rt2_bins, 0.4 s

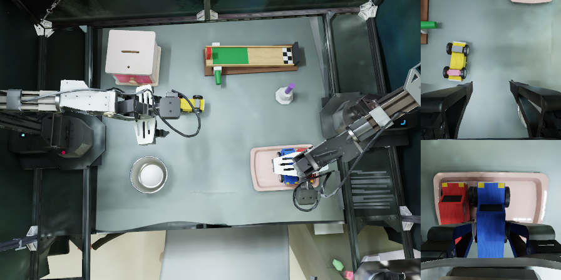R -137 -230 84, 0 1 -100, -1 100 1, 36. L -3 140 192, -1 -42 -91, -100 0 1, 51. Camera -213 25 1029, 18 -1 -98, -6 -100 0

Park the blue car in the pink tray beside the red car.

0 128 127 113 124 132 129 255 128 128 128 128 128 128 30
